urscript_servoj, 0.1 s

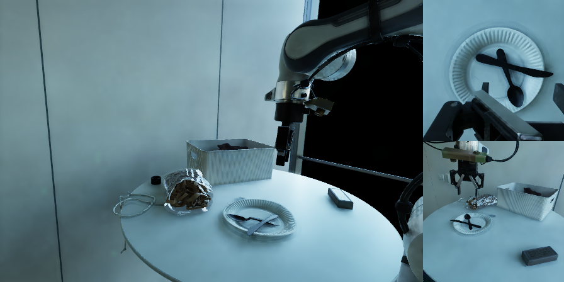R joints 1 -41 -12 -141 -4 101 -30, 331 -64 196, 0 8 -100, -39 92 8, 75. Camera 23 467 343, 75 -64 -16, -65 -76 4
servoj([0.0243, -0.7217, -0.2008, -2.4636, -0.0706, 1.7568, -0.5227])
rq_move(36)

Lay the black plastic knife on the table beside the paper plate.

servoj([0.0912, -0.7238, -0.2313, -2.5223, -0.1100, 1.8301, -0.7195])
rq_move(59)
